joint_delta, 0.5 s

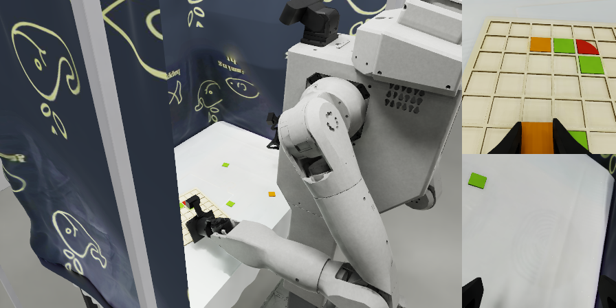R joints 37 -1 -8 141 42 -41 39, 359 -268 133, 77 -2 -64, 31 -86 40, 89. L joints -38 5 4 -123 1 25 15, 383 219 23, 84 -21 -50, -22 -97 4, 24. Camera -275 892 949, 48 -67 -56, -81 -59 0

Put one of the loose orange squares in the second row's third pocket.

L494503503500503497503498
